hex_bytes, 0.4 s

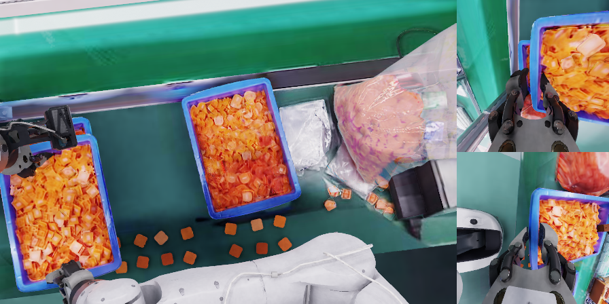R -283 998 -31, -57 80 19, -23 -37 90, 21. L -331 997 204, 25 93 27, 24 21 -95, 21. Camera 1151, 0 98 19, 100 0 0

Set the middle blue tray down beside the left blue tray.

81B8177998007FD7F2B5D8317EA7A6800800800B52
